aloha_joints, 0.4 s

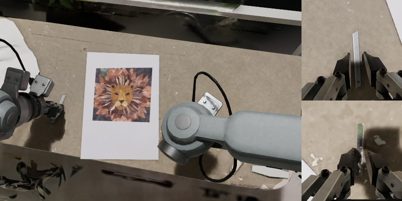R joints -9 46 -54 101 150 24 76, 397 -169 12, 4 -5 -100, -81 -59 0, 19. L joints -31 -71 115 -67 -117 25 3, 600 137 12, 21 -16 -96, -60 -80 0, 19. Camera 289 -97 872, 27 -1 -96, -32 -94 -8
[-0.540, -1.245, 2.012, -1.172, -2.050, 0.438, 0.057, 0.19, -0.155, 0.795, -0.936, 1.768, 2.619, 0.425, 1.320, 0.19]

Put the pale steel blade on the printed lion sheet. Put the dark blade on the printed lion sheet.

[-0.545, -1.241, 2.013, -1.177, -2.049, 0.438, 0.057, 0.00, -0.153, 0.790, -0.934, 1.775, 2.620, 0.425, 1.321, 0.00]
